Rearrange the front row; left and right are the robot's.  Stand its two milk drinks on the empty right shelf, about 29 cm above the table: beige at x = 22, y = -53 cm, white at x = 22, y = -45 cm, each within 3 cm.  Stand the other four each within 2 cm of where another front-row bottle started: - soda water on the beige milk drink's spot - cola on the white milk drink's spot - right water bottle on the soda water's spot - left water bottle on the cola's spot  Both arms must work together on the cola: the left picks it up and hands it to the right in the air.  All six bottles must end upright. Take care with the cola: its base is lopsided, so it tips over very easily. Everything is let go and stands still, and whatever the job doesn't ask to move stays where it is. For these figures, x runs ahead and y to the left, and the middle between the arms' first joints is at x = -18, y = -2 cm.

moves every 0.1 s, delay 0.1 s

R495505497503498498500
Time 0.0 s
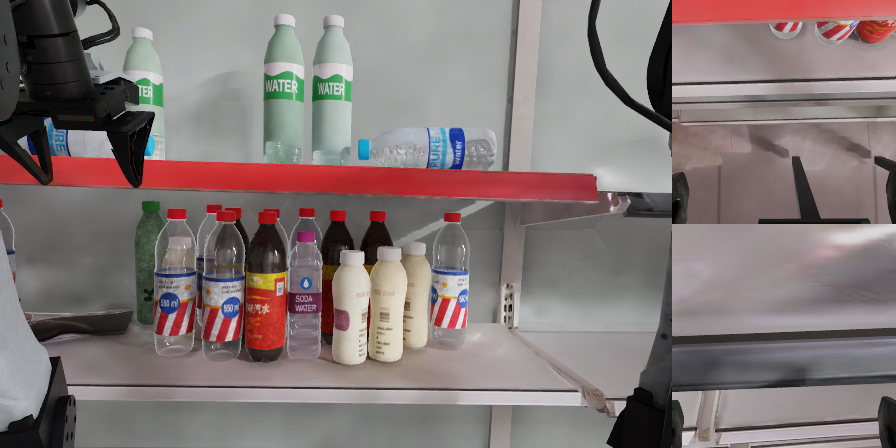C505 R629498383501554584600501498098 L431499365499589546600501500098

R490511494505496497500
R480519492508493496500
R473516491511491495500
R470514492513489494500
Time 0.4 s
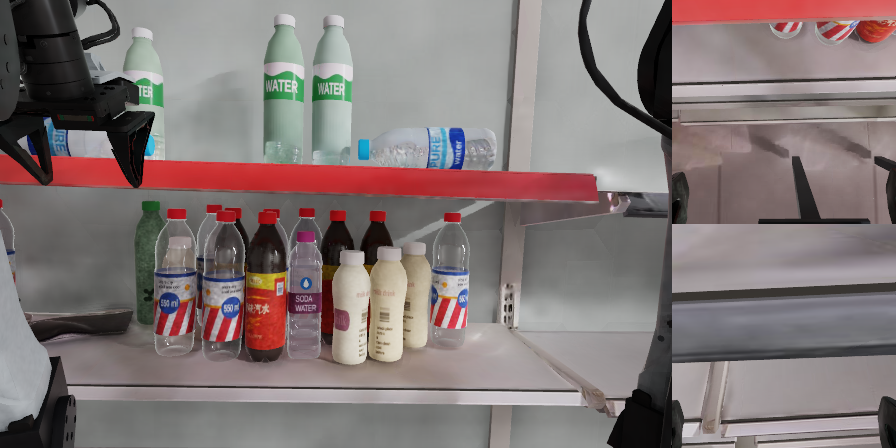C505 R626507381498553584600504500098 L431499365499589546600501500098

R468513495513488494500
R468514498513487494500
R466515498513487495500
R474507499512489495500
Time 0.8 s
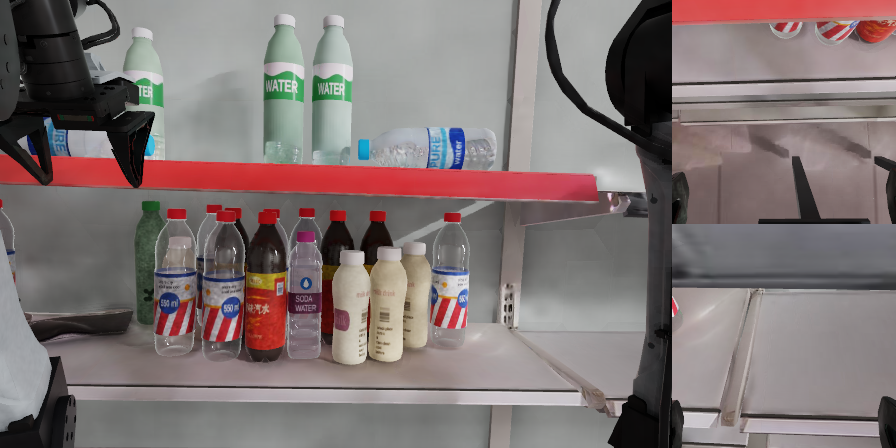C505 R616517378491547588600503509098 L431499365499589546600501500098

R472505502512488496500
R468506504513487496500
R461512505513486497500
R466508505511488497500
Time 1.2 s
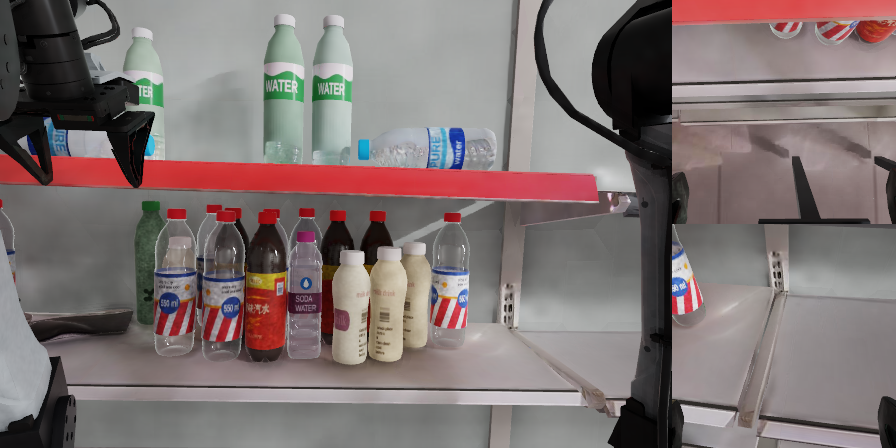C505 R608524377483541590598502518098 L431499365499589546600501500098

R465505509511487497495
R464504510512486497495
R458509511512485498500
R469504508511488498500
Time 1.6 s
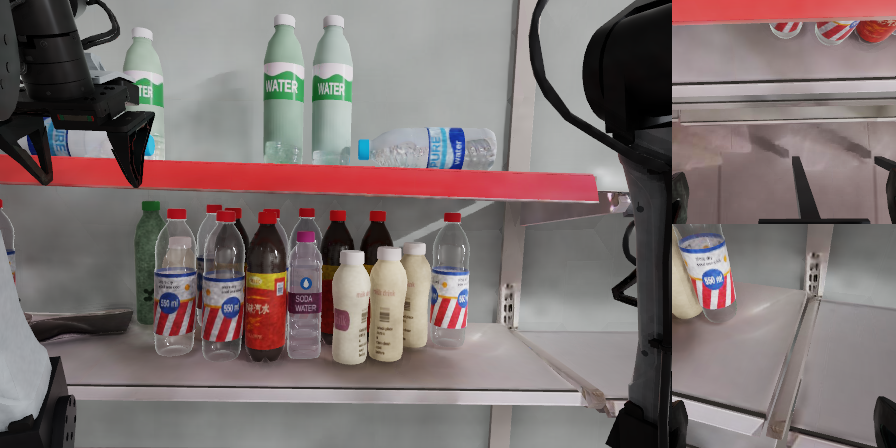C505 R597530379473536589596501529094 L431499365499589546600501500098

R469501510510489499500
R467500513510488499500
R458504515510486502500
R468501512508489502500
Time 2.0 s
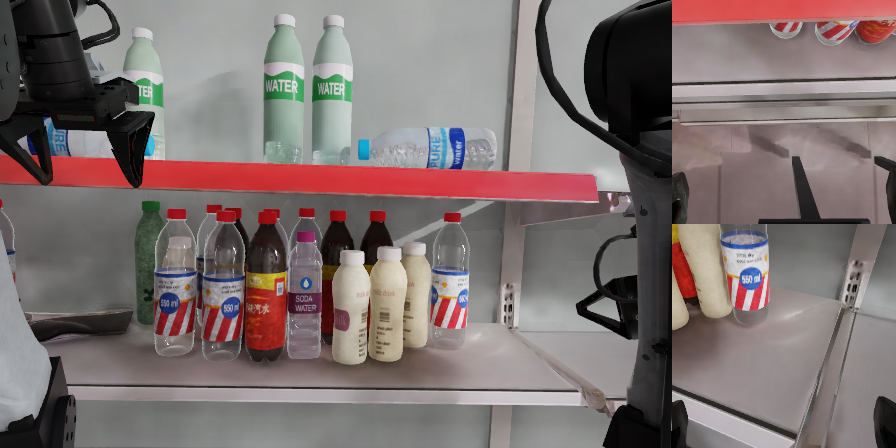C505 R587536382462531587592498540094 L431499365499589546600501500098

R471500514507490503494
R470500517507490502494
R462505520506488504500
R472504516504491504500
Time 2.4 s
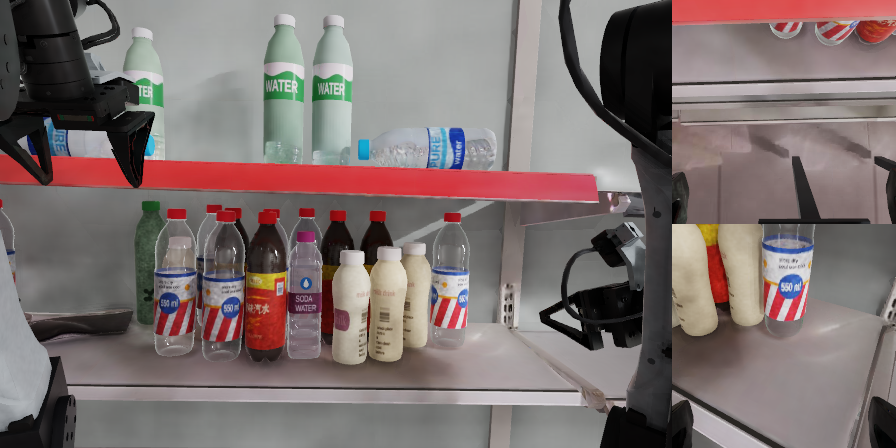C505 R576539386452527584586497550088 L431499365499589546600501500098

R475501519504492503500
R473499522505492502500
R464502524504490502500
R474501519503493502500
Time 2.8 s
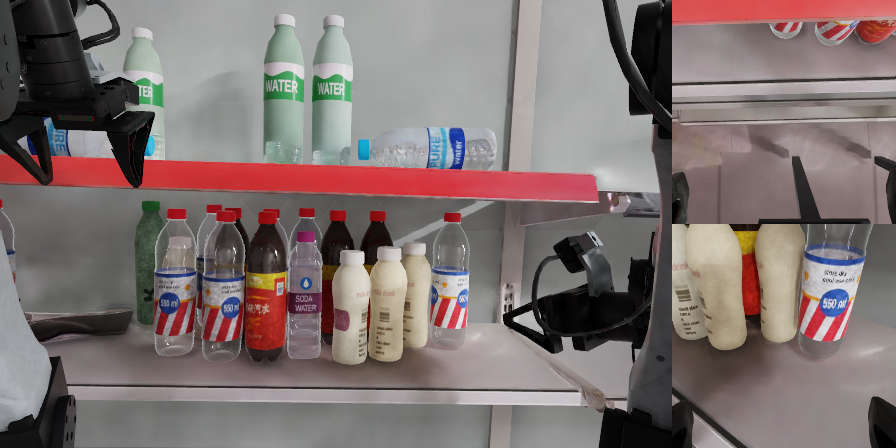C505 R565542392441523578580499561088 L431499365499589546600501500098

R478497523504494501493
R476495526505493501493
R469496531505491501500
R478493527505494500500
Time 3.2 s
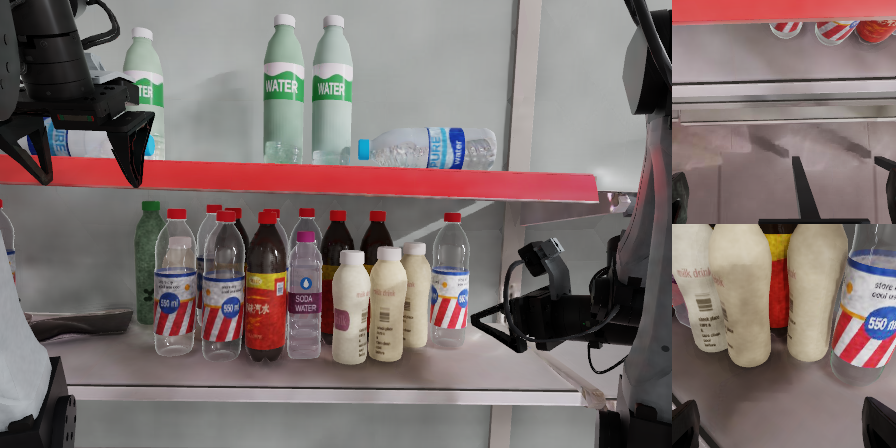C505 R554544397433521571573501569082 L431499365499589546600501500098

R481491527506495500500
R481493524504495500500
R478497522502494501500
R481498519502495501500
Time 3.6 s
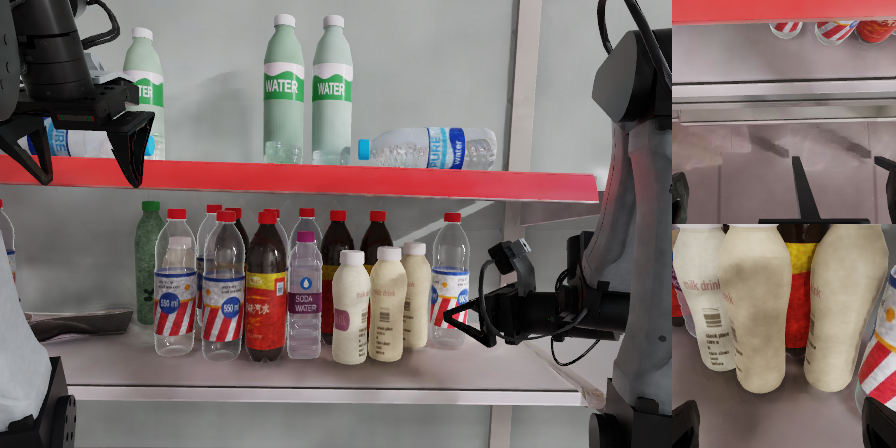C505 R546545404426519565566500575082 L431499365499589546600501500098

R486498516502496501500
R491498513
R492496511502498501494
R492496510502498501494
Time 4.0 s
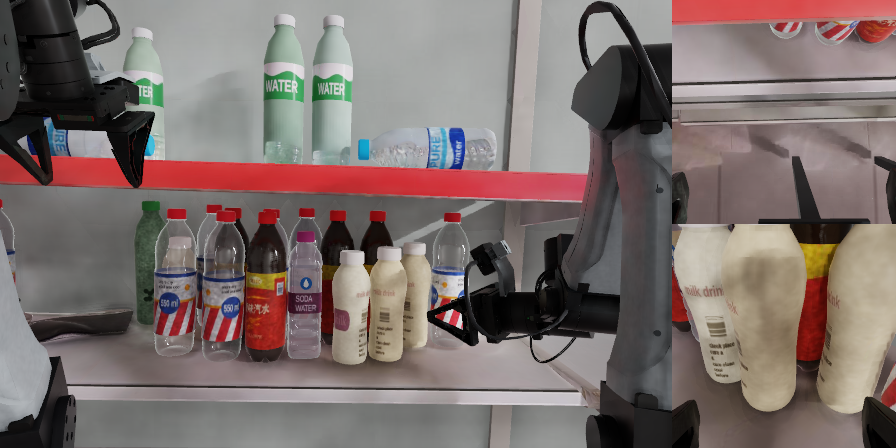C505 R541546407423518561563501578081 L431499365499589546600501500098

R492497510
R492497510501498501500
R492497510
R492497510501498500500
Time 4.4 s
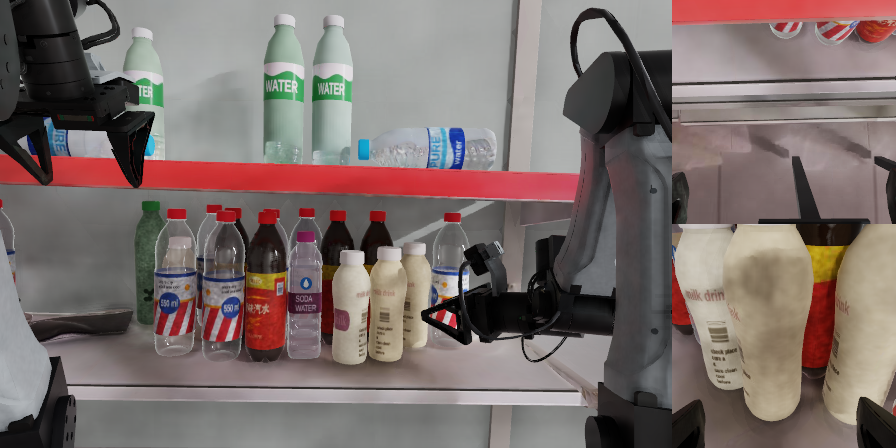C505 R539546408421517559561502580076 L431499365499589546600501500098

R494497508
R497497507
R499498506
R499499505
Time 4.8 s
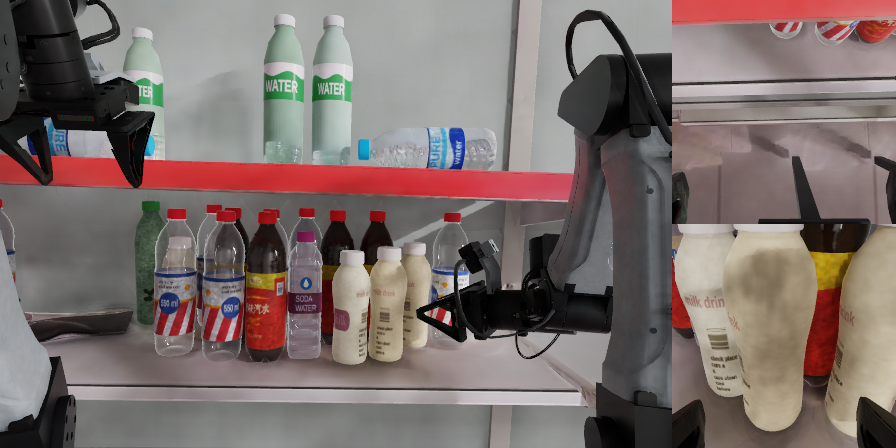C505 R538546410421517558559501580076 L431499365499589546600501500098

R499499505
R499499505
R499499505
R498499505
R499499505
R499499503
R499500503
R499500502
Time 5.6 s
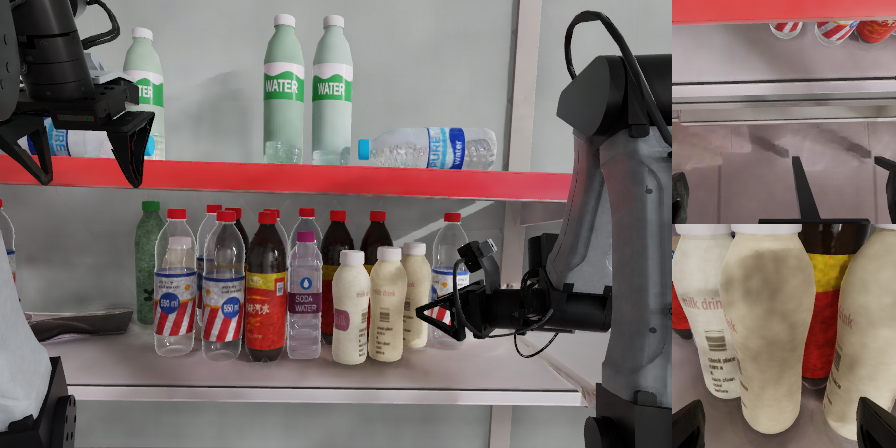C505 R537546410421517558559501581076 L431499365499589546600501500098

R499500502
R499499502
R499499502
R499499502
R499499502
R499499502
R499499502
R500499502
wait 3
R493505503502499501500
R485509506504499502500
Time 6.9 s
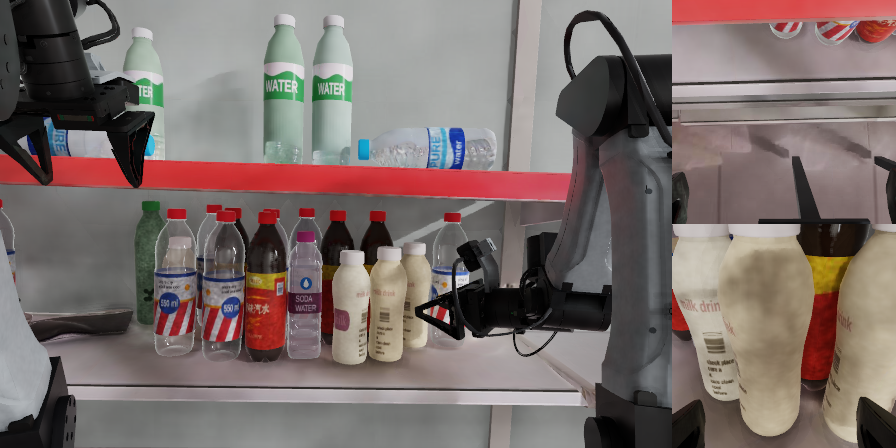C505 R537546411420516558559501581076 L431499365499589546600501500098

R475513513504499503500
R469510518506501503500
R479500516507502502500
R483494518507503502500
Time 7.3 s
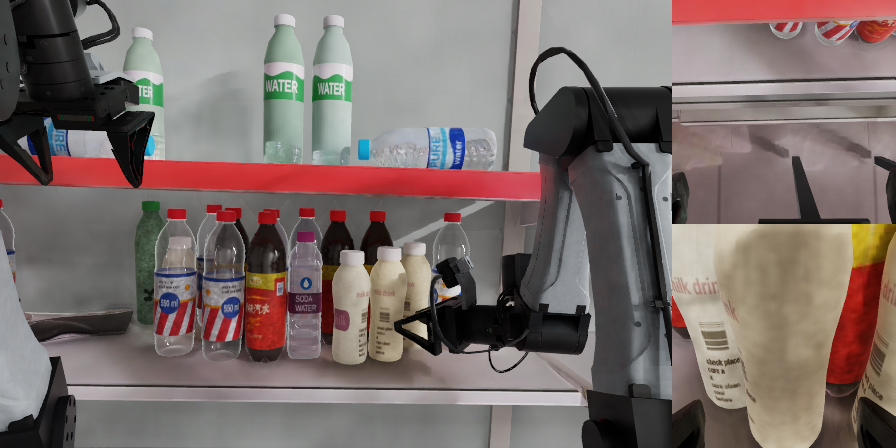C505 R528553413418515555556504582076 L431499365499589546600501500098

R485491520505503502500
R484495520503503501500
R483499515500502501500
R492500509500503500460
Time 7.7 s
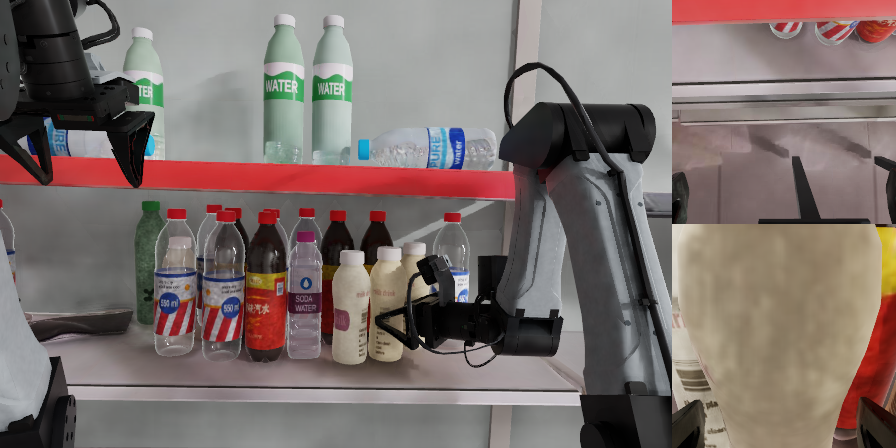C505 R522552419418512556557502582076 L431499365499589546600501500098

R499501506500503500460
R502501503500502500460
R502501502500501500460
R501501501500501500460
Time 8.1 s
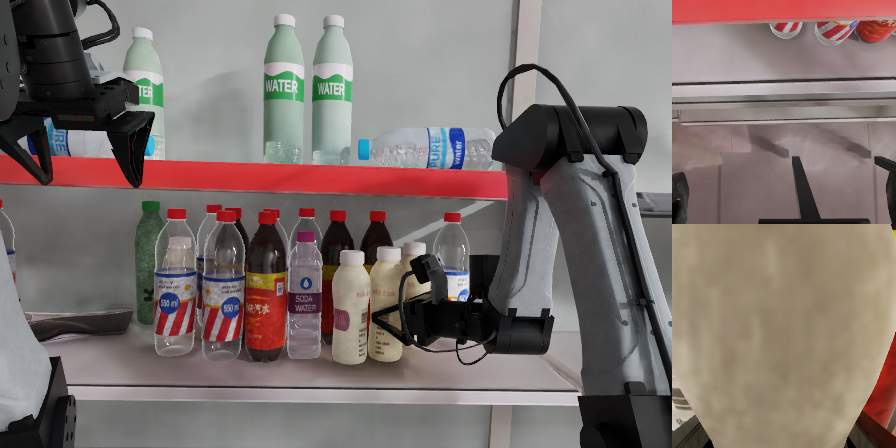C505 R520552420419512557558503582057 L431499365499589546600501500098

R501485503504501500490
R501469504508500500490
R500461504511500500490
R500454504514500500490
R509456496514499500490
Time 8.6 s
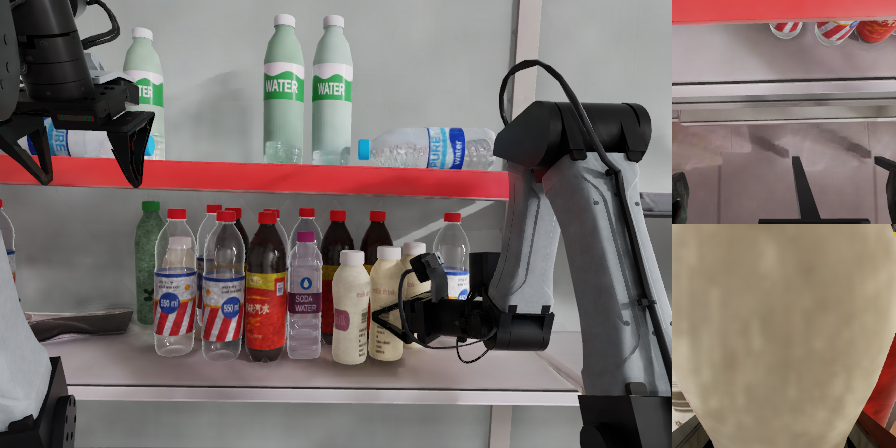C505 R520551420419513557558504581057 L431499365499589546600501500098

R517461488513499500490
R526465477512500499490
R533469470511502499490
R525470474512501498490
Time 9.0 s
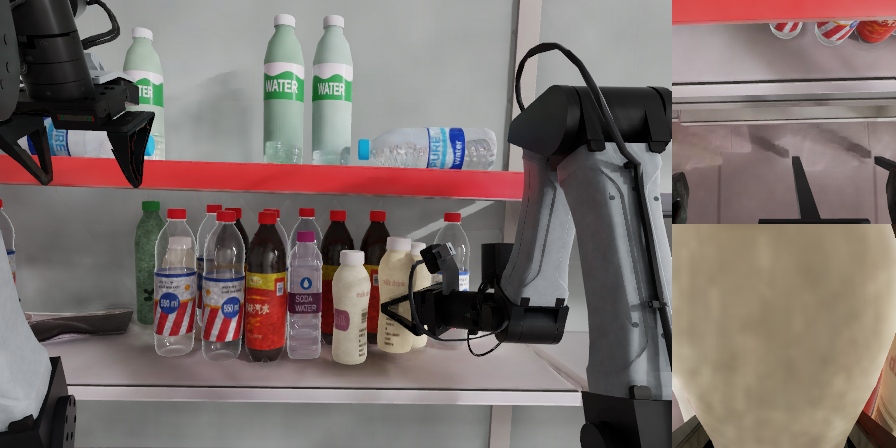C505 R525547417421512560561504580057 L431499365499589546600501500098

R523470475513502498490
R525471474512503497490
R530473469511505497490
R524473478512504497490
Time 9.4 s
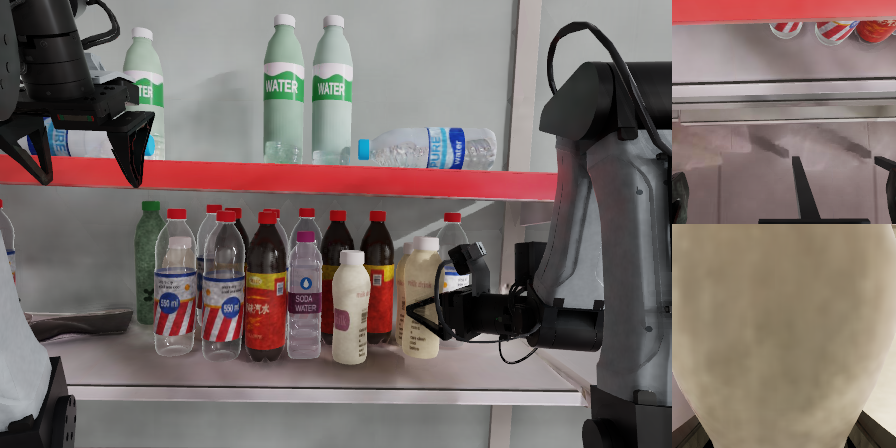C505 R535546409425513565566505575057 L431499365499589546600501500098

R524474479512505496490
R526478478510507496490
R531478472509509496490
R524478480510506496490
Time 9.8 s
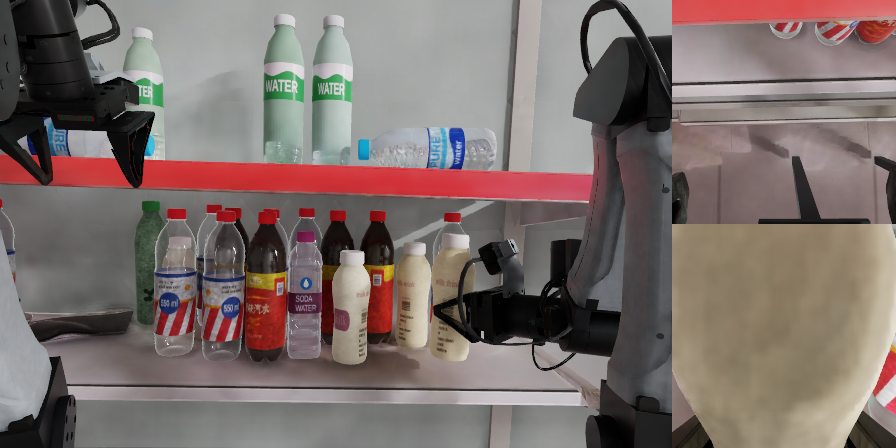C505 R545544403433513573574505567057 L431499365499589546600501500098

R523479481509506495490
R525482479508507495490
R530482473507509495490
R523483480507506495490
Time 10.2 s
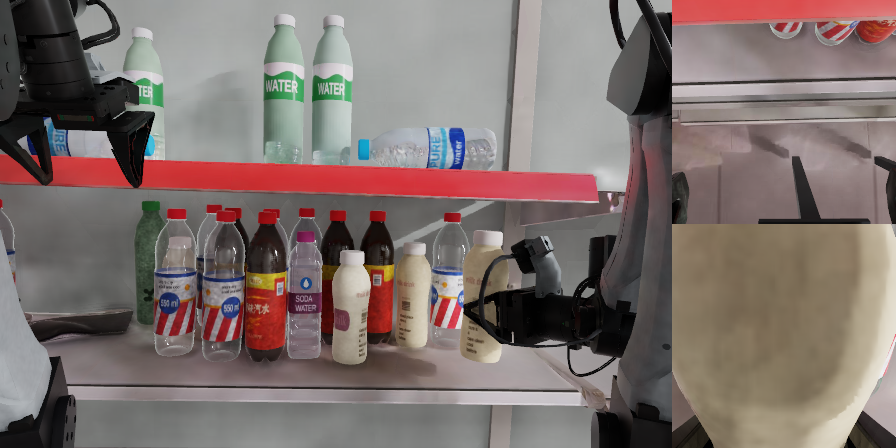C505 R555541397443513581582505556057 L431499365499589546600501500098

R521484480506506495490
R523486477505507496490
R529486472505509496490
R520486480506506495490
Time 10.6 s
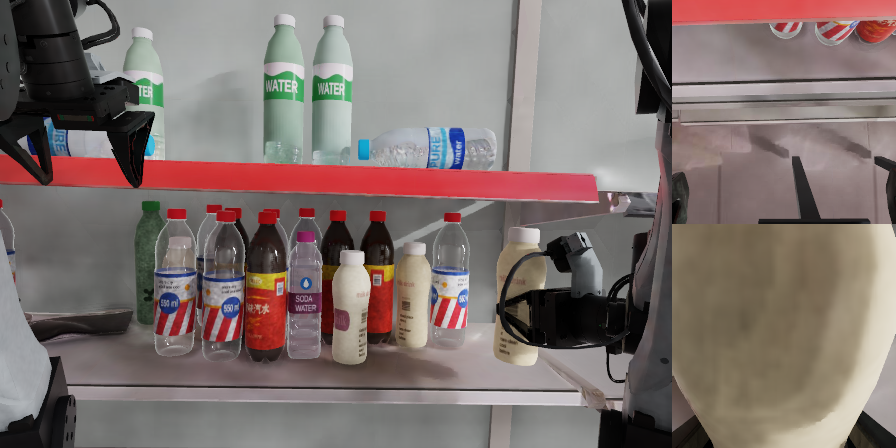C505 R565539392456514588590504544057 L431499365499589546600501500098

R518485482505504495490
R520483481505504495490
R529478477506507494490
R523478483506505493490
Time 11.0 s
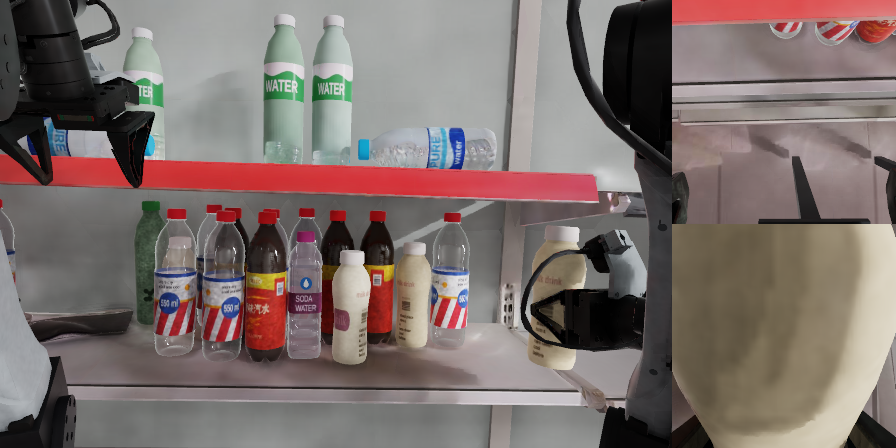C505 R575538386468515593595505532057 L431499365499589546600501500098

R526469482506505493490
R534459479506508493490
R540442478506509492490
R539433480506508491490
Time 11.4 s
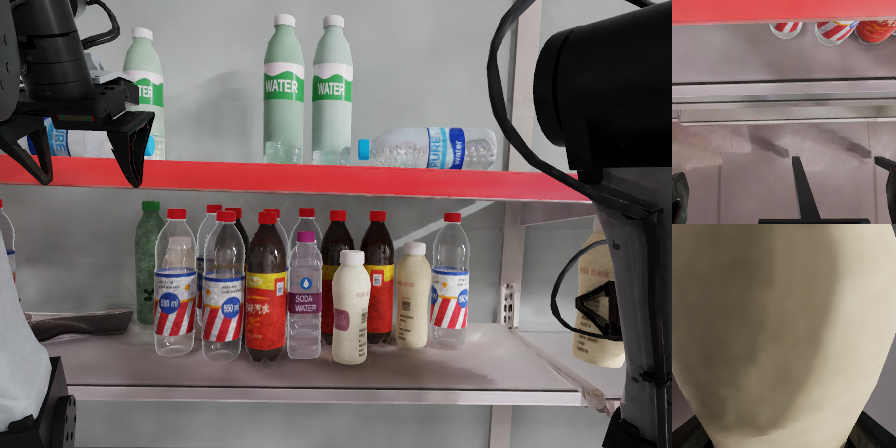C505 R588532380483515597598505517057 L431499365499589546600501500098

R528429487505503493490
R521429490504501496490
R518430493504501498490
R519429494503501498490
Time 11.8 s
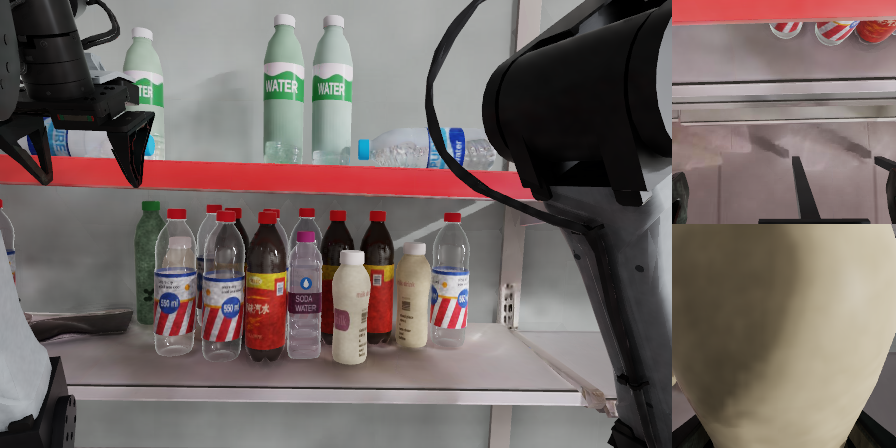C505 R602512377495513599600500505057 L431499365499589546600501500098

R520429494503502498490
R521429493503503499490
R521428493503504498490
R522428493503504498490
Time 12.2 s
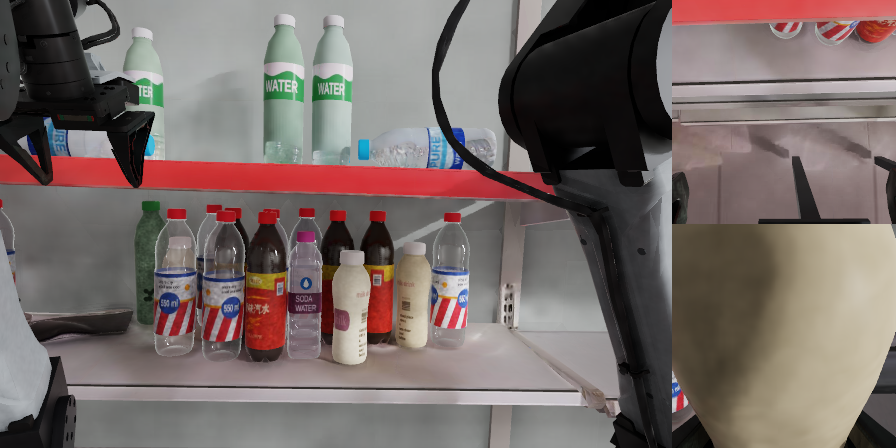C505 R612491376501512599600500499057 L431499365499589546600501500098

R523427498503505496490
R523428503503505495490
R521438520505506493490
R520447535506506491490
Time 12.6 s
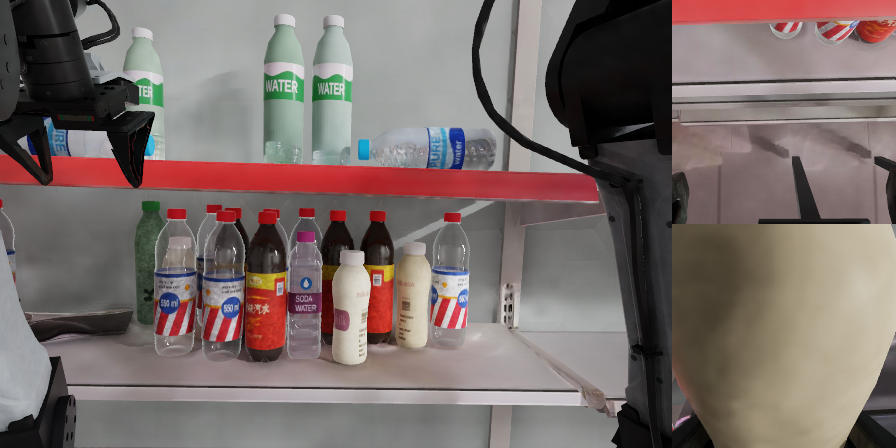C505 R622470377507510599600498493057 L431499365499589546600501500098

R514465544507505492490
R513473544507506491490
R511475532508507490490
R511471530509508488490
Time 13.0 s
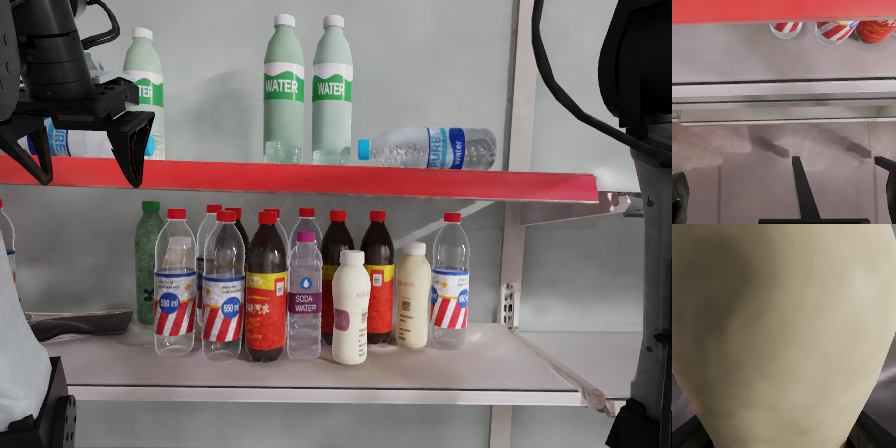C505 R627469392509511599600502491057 L431499365499589546600501500098

R510466532510507487490
R508464529511506486490
R508474526510505487490
R507481519510505488490
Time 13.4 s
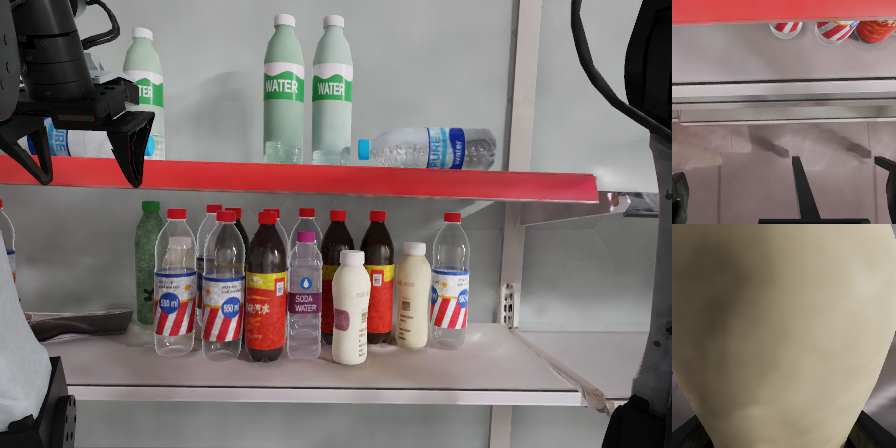C505 R630472404512512599599503487057 L431499365499589546600501500098

R506481513510504488490
R502484505509503488490
R499485499509502489490
R499487497507502491490
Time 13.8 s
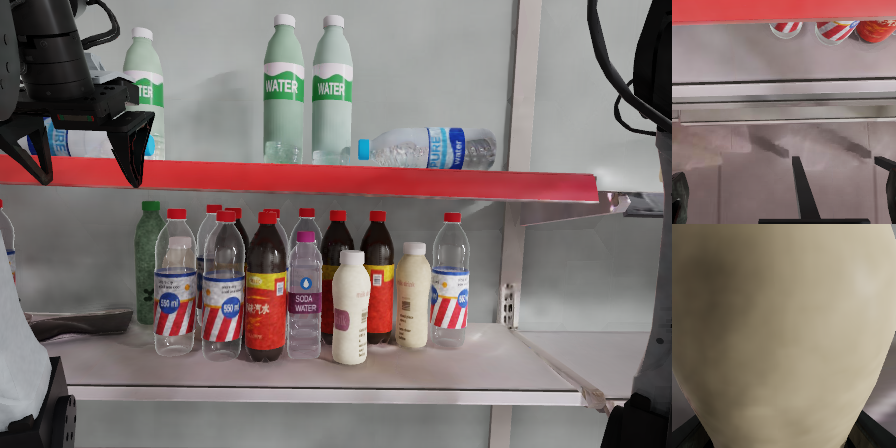C505 R632477409515512598599503484057 L431499365499589546600501500098

R498485497506501492490
R497484497505501493490
R497484497505500493490
R497488498504500495490
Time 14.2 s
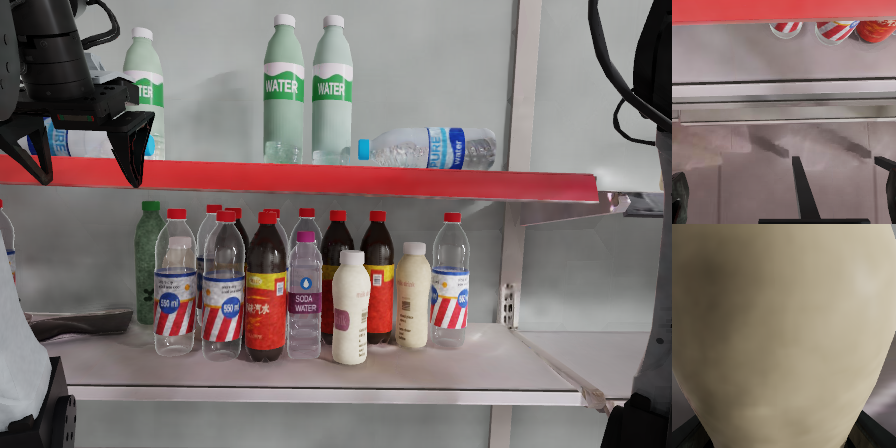C505 R632479409516511598599503484057 L431499365499589546600501500098

R498491498503501496490
R498494498502501497490
R499496498501501498490
R499498499
R499496499501501498524
R499495499501501497524
R499495499501501497521
